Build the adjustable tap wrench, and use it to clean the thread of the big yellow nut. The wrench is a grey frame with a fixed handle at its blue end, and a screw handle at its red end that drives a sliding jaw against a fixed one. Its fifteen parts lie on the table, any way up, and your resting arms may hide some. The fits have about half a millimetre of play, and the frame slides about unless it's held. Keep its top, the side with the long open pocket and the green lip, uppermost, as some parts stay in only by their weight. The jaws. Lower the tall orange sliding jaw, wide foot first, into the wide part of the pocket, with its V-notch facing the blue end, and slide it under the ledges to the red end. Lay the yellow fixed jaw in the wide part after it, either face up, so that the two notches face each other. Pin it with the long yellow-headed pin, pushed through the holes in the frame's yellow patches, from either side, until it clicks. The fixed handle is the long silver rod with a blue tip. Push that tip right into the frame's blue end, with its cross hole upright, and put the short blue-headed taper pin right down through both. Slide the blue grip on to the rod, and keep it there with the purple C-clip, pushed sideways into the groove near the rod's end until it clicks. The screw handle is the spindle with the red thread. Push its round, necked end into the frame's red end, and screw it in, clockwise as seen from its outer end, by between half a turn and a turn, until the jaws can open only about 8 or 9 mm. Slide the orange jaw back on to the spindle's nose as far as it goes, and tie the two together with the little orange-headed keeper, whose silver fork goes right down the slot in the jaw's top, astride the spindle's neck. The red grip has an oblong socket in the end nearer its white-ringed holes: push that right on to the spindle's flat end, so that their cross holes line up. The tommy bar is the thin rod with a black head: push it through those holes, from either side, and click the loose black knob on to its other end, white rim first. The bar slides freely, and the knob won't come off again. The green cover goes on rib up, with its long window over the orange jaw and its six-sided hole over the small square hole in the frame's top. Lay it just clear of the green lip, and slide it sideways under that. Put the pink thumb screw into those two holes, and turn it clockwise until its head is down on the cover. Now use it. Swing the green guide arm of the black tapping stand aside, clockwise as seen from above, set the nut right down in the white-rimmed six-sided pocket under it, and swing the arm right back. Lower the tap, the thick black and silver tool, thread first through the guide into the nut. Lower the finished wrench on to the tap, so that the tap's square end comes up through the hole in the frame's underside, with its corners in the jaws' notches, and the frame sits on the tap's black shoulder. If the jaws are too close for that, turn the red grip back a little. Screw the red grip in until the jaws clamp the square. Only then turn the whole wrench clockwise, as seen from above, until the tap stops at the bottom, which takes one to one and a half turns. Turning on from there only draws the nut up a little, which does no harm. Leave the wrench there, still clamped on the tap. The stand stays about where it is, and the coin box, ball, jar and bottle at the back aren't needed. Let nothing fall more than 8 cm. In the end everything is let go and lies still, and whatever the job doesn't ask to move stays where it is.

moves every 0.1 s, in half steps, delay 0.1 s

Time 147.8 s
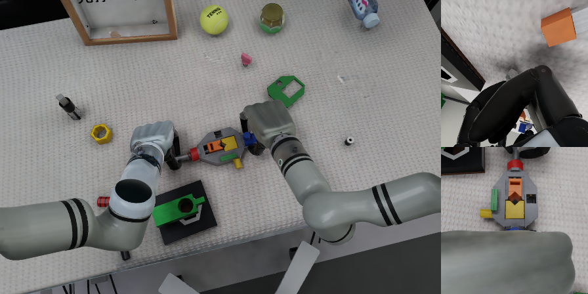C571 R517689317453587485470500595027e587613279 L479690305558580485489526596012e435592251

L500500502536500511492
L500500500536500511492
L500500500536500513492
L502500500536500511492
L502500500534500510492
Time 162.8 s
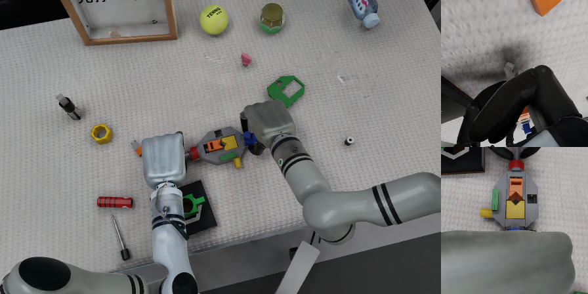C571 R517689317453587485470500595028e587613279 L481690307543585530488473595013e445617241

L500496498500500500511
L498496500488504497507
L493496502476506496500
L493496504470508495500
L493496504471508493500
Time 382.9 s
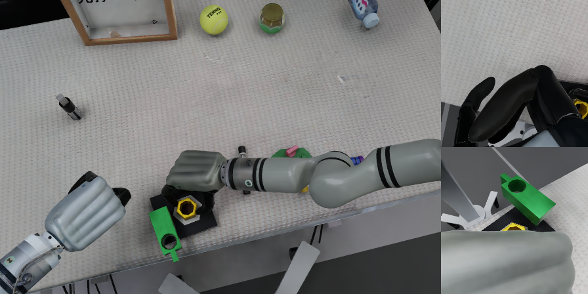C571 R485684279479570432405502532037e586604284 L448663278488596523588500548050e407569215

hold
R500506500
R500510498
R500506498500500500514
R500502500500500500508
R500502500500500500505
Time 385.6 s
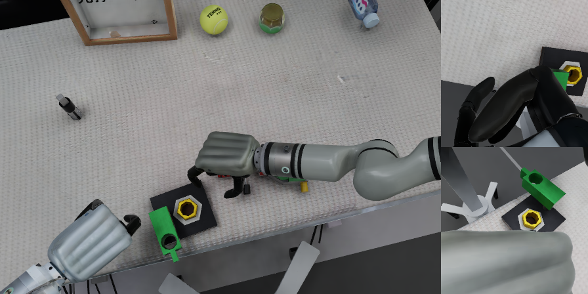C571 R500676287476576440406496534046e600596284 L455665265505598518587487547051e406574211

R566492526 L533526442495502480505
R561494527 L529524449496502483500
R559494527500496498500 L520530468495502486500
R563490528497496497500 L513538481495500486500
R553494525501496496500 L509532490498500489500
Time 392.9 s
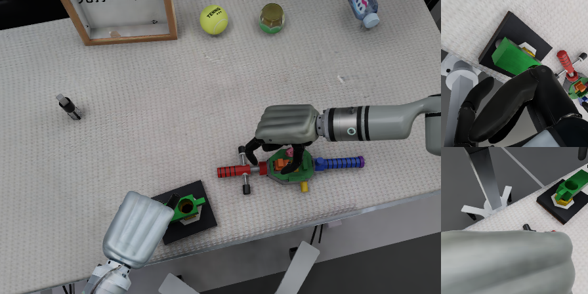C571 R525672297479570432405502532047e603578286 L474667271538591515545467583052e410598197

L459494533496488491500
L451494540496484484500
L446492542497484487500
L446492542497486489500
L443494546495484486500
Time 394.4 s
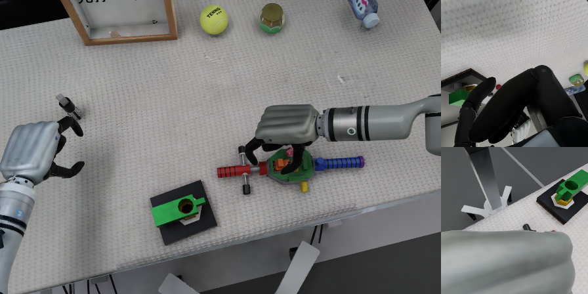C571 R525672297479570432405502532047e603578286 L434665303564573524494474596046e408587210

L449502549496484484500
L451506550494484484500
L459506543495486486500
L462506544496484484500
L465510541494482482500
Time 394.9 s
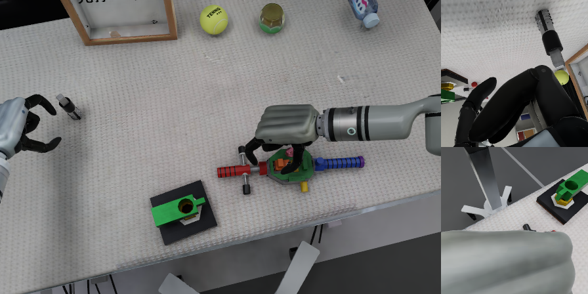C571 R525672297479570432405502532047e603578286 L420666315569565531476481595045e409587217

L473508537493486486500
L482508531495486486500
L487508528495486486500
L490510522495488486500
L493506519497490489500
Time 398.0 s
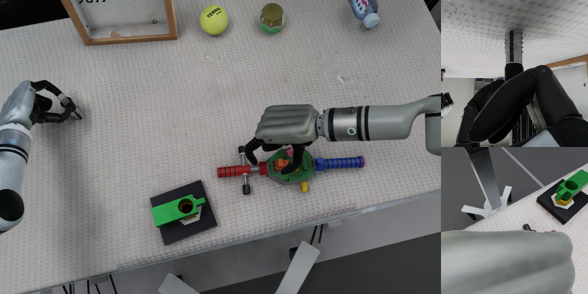C571 R525672297479570432405502532047e603578286 L421677331575550544449500586023e418595232

L498464501
L497452503
L497466505
L495484503
hold
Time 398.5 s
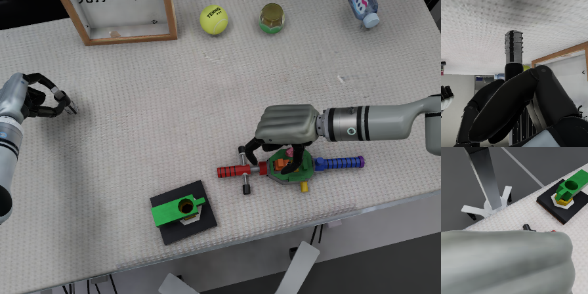C571 R525672297479570432405502532047e603578286 L420670331575550544449500586023e415589232

hold
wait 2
L520492484500512500490
L542486465500526500490
L550482457500526500490
L550482457500520502490
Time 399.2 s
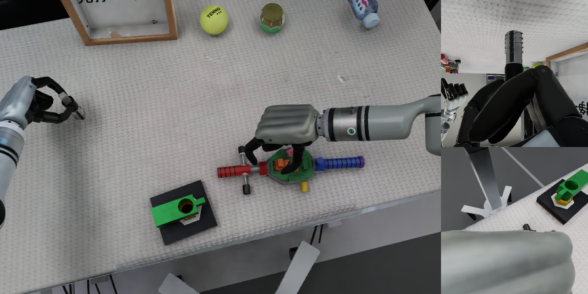C571 R525672297479570432405502532047e603578286 L426668326580550535459501591023e413587228

L548482462502514500490
L546482462502512500490
L548484456500512500490
L547484460500510500490
L545484460500510500490
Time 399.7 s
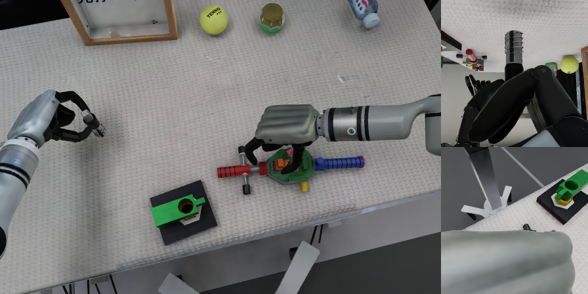C571 R525672297479570432405502532047e603578286 L440664315583550524472500596023e410582223

L549482459500510498490
L547484460500510500490
L547486460500510500490
L549486459500510500490
L547488458500508500490
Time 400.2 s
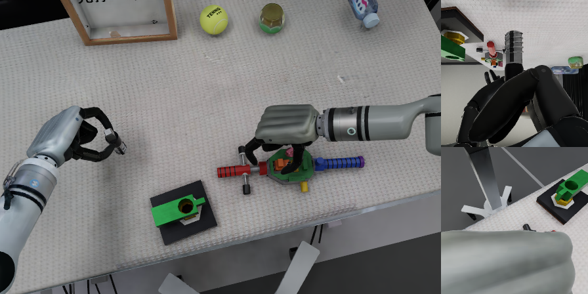C571 R525672297479570432405502532047e603578286 L453660305585550516482500598023e408577220

L549486459500508498490
L549486459500510498490
L549488460500510500490
L549488459500510500490
L554490458500512498490
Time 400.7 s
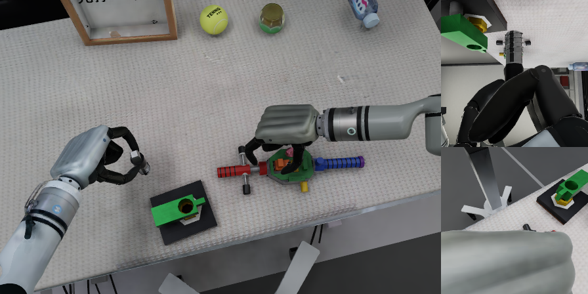C571 R525672297479570432405502532047e603578286 L466657294586550508491500600023e408576218

L549490460500512498490
L546494462500512498490
L543496465500512500490
L540498471500512500490
L532496477500510498490
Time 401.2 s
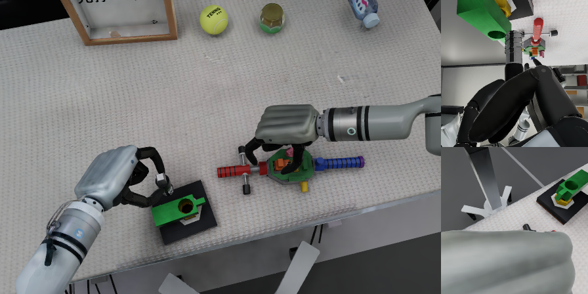C571 R525672297479570432405502532047e603578286 L477656284586550499502500600023e408576218

L522498485
L517504488500506500490
L515506489500508498490
L515506489500510498490
L513508489500510500490
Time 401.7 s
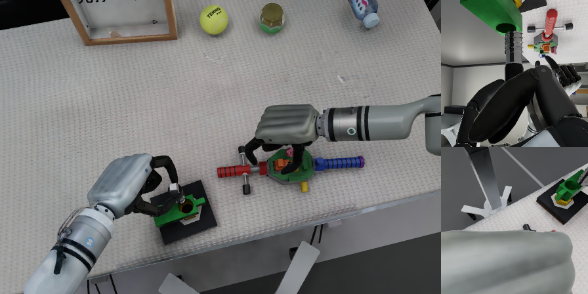C571 R525672297479570432405502532047e603578286 L482656280586550493508500600023e408578218

L513506491500508500490
L513506491500508500490
L515506491500508500490
L510504494
L507502498
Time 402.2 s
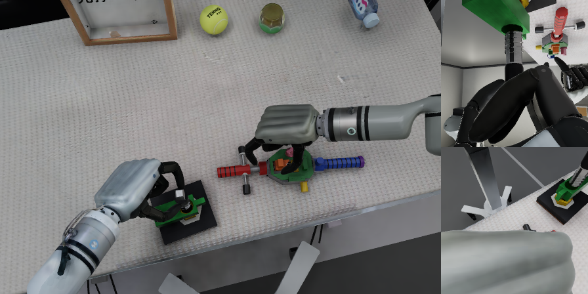C571 R525672297479570432405502532047e603578286 L484658278586550487515500599023e408578218

hold
hold
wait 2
L500500500
L499502498500504500490
L500508498
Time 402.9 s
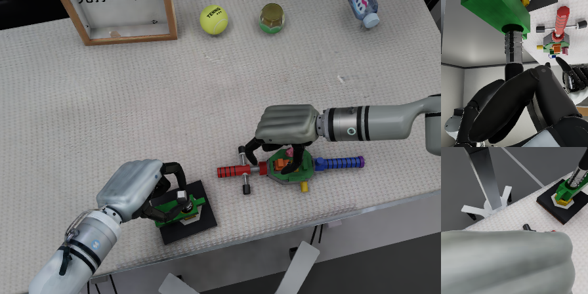C571 R525672297479570432405502532047e603578286 L485658278586550486516500599023e408579218

L498510500
L500510500
L500512500
L500512500
L500512498
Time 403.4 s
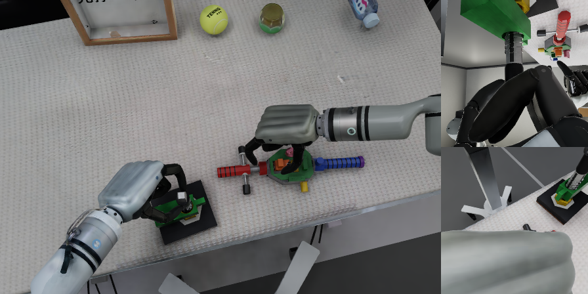C571 R525672297479570432405502532047e603578286 L485661278585550485517500599023e408580219

L500508500
hold
hold
hold
L500512500
L500524500
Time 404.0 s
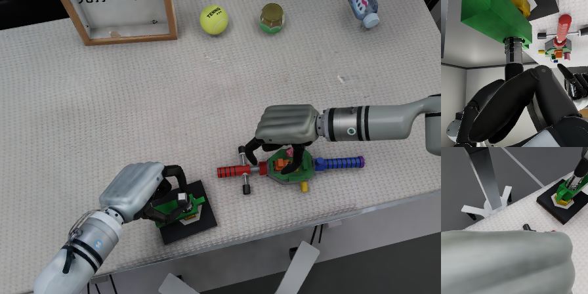C571 R525672297479570432405502532047e603578286 L485662278585550485517500599023e409582218

L500528498
L500524498
L502518500
L502510500
L500510500
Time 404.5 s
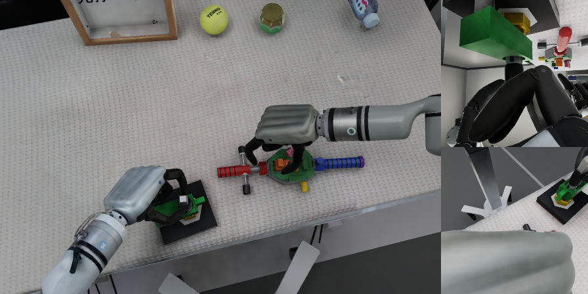C571 R525672297479570432405502532047e603578286 L485668278585550485517500599023e409587218

L500512500
L502514499
L500514498
L500510500
L500504500
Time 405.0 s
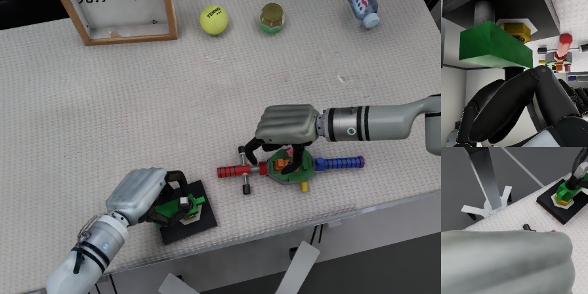C571 R525672297479570432405502532047e604578286 L485671278585550485517500599023e410589218

hold
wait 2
R508500502502516500500 L500500500500500498514
R516500504502530500500 L502498500500500498509
R535502507496538501500 L500498500500500500517
R547502511496538501500 L498496501500500500514
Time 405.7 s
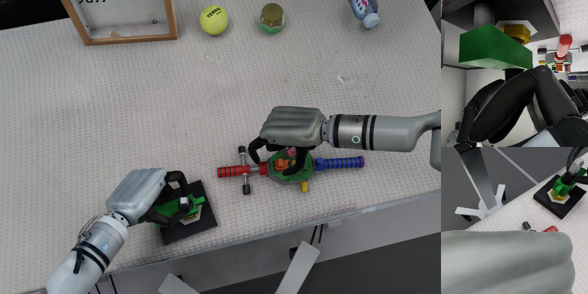C571 R528672297471572437410501543047e611580282 L485671278586550485517500599026e410589218

R558506514498538500500 L476484506500500500508
R563504513498538501500 L457474508
R563506513496536501500 L441484523
R561508513498534501500 L434500533
R545506511500526502500 L445504530
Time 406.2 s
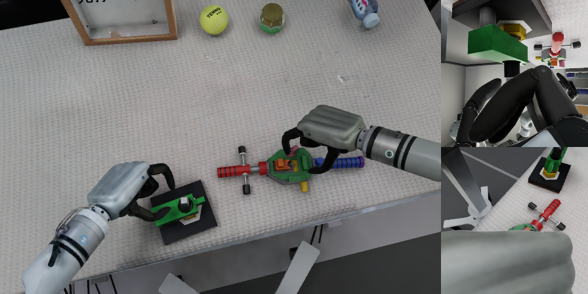C571 R542674301453572449427501569047e627584270 L476668281587548486516500599032e409584218

R539508508498524501496 L459520533503502505500
R539508508500524502500 L466532539
R537510507500522502500 L473536537
R520506503500512502500 L487520521
R516508502500514502500 L490518516
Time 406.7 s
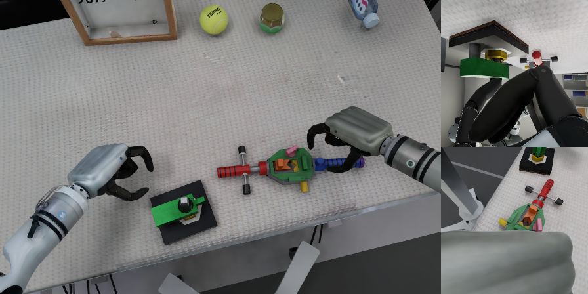C571 R552676303443571459442501582047e632587262 L467673290586549486516499599032e410585223

R518510502500518500500 L489520518
R518512500498518501500 L489522518
R514508501500514502500 L492518515
R510508500500510500500 L493514511
R504508499500512502500 L497506503
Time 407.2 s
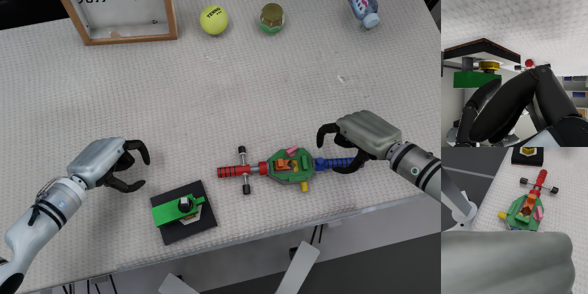C571 R557678304438572467453500588047e633591259 L464677295586549486516499599032e413588226

R502512499500514502500
R503514497498514501500
R500514498498516501500
R500512498500514502500
R499508496500508502500
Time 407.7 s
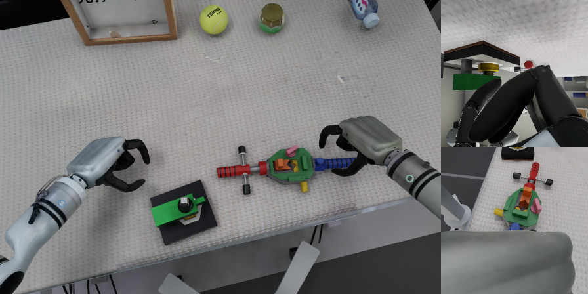C571 R557681304435571475464500593047e633596257 L464678295586550486517499599032e413589227

R500502498
hold
hold
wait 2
R494516499
R488534497500498500500
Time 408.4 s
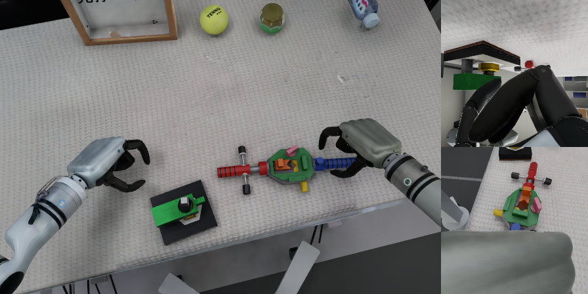C571 R557682304434571476466500594047e633598256 L464678295586549486517499599032e413589227

R487536495
R487530495
R489518495500498500484
R492510498500498500484
R496504501500500500464
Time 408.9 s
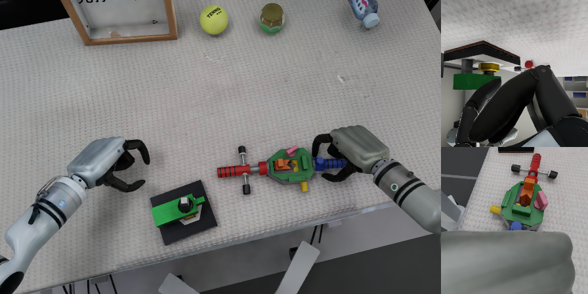C571 R555689303434571476465500594036e630604256 L464678295586549486517499599032e413589227

R498502500500500500470
R498500500500500500476
R498500500500500500476
R499500498498500501476
R499484498
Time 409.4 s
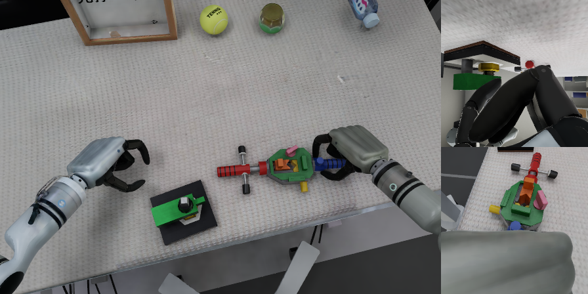C571 R555689303434571476465500594029e630604256 L464678295586550486517499599032e413589227

R498468500
R499450504
R501442506
R501462506
R501486506
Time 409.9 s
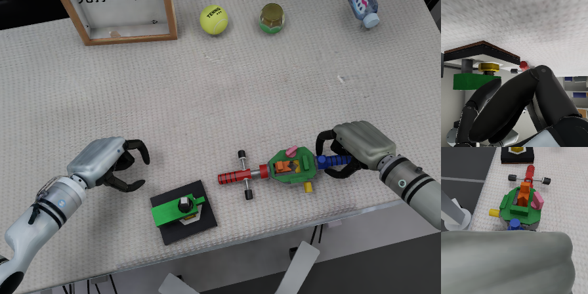C571 R554681302434571474465501594029e632598257 L464678295586550486517499599032e413589227

R499496504
R499496504
R499496504
R499496504
R499496504
R500496502
hold
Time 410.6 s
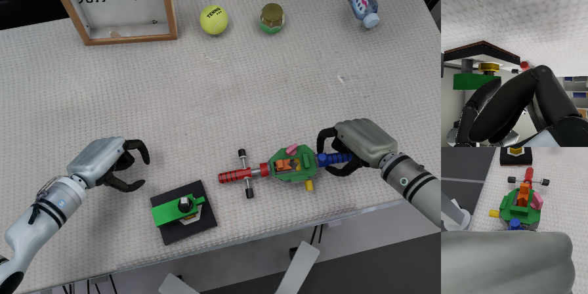C571 R555680303434571475465501594028e632597257 L464678295586550486517499599032e413588227

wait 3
R500514500 L529492509500504508512
R500530500 L556484516500510516512
R501536496500502498490 L565474520499508512508
R496532493500506498490 L561486519498504510514
R494532492499510498490 L568496519497502505513
R491530494498512500490 L580496519497504503508
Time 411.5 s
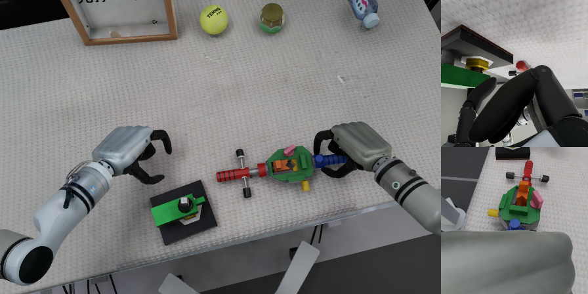C571 R554685303433571478468499595028e630603256 L476675299576562481523501597047e415586231

R495520495498508500490 L551496510
R493510494498514500490 L549500510500502502513
R487508493498522500490 L559510512500502508513
R482506491498524501490 L583504514499504504507
R487502493498514501490 L552504507
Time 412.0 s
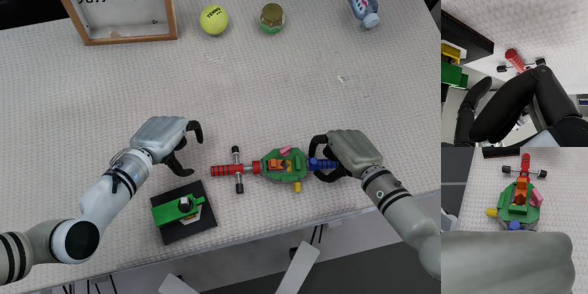C571 R551688302431571487481499598028e626612253 L491676303572566479526503597058e423586243

R493504496498508501490 L548508508497504503513
R494508499500508500490 L557514512498504508513
R493510496500508500490 L579510513500506508508
R497508495 L549510504
R501508496499502498514 L547512503499504504511
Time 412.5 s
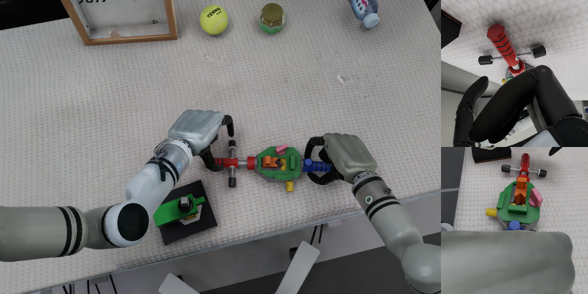C571 R549689302429570493490500599028e623617251 L505678306568569476529504596067e437586254

R500506498499500498509 L556520507500504508511
R501506496498500500506 L575520504500506510507
R503504497500500500518 L571530497497506512500
R503502497500500498518 L565536493499508512500
R513482497499498498510 L539524491499506506500
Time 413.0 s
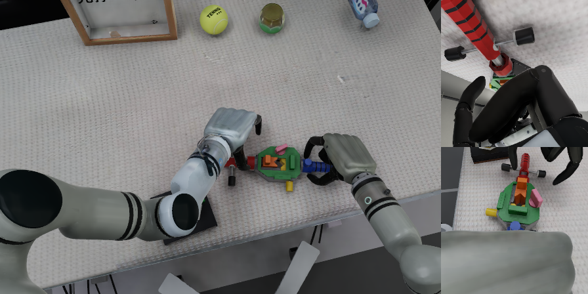C571 R549689302430571494490499600037e623617251 L519683308560575474533507594075e452587261

R517460498 L515508491
R528448513
R534444521
R526460519
R522476528
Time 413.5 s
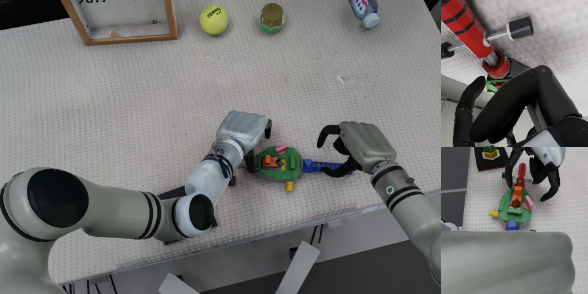C571 R554678304430571493490500600041e629608253 L523685307558576472534508594075e457589262

R520482536
R521482540
R517490531
R511496515
R507498512
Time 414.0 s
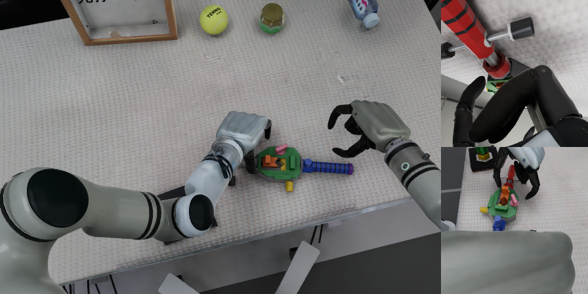C571 R559673313430571493490500599041e631600257 L523685307559576472534508594075e457589262

R506498516
R510498519
R509498515
R507498512
R507498512
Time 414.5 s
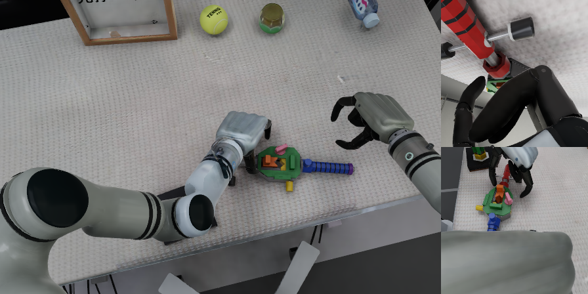C571 R560672316430571493490500599041e632597258 L523685307559576472534508594075e457589262

R507500512
R506500510
R503502505
hold
hold
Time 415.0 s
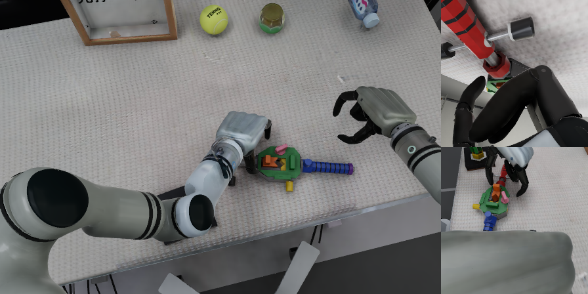C571 R561672319430571493490500599041e632596259 L523685307559576472534508594075e457589262

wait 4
L496502493500486502500
L494502484501472502500
L515508479500480500500
L533512481500494500500
L536510486
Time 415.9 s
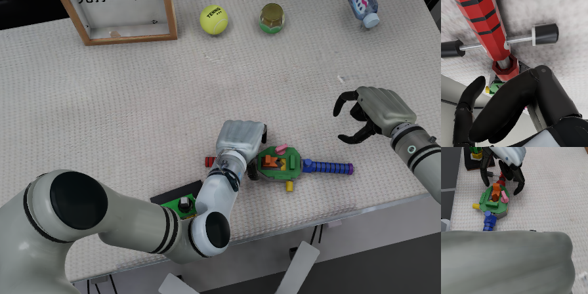C571 R561672319430571493490500599041e632596259 L523686304561577480522508597075e461591262

L534508488
L520504495500500498494
L509500498500500498494
L501498502500500500460
L504498501500500500460
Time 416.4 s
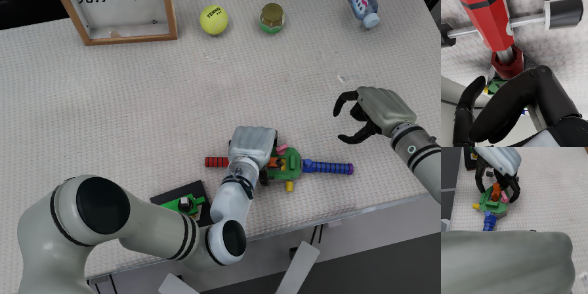C571 R561672319430571493490500599041e632596259 L528688302561577480522508597074e466594261

L504500501500500500460
L504500501500500500460
L502498500500500500460
L502484500
L502468500
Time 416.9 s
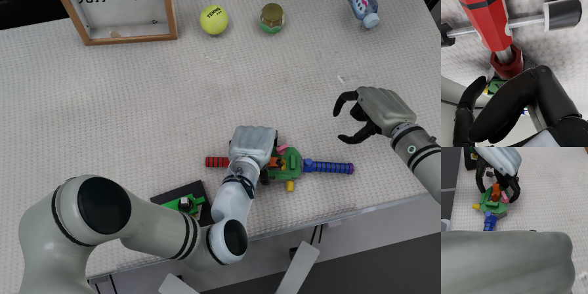C571 R561672319430571493490500599041e632596259 L528688302561577480521509597073e466593262

L501448506
L498438510
L500458510
L500482508
L499496504
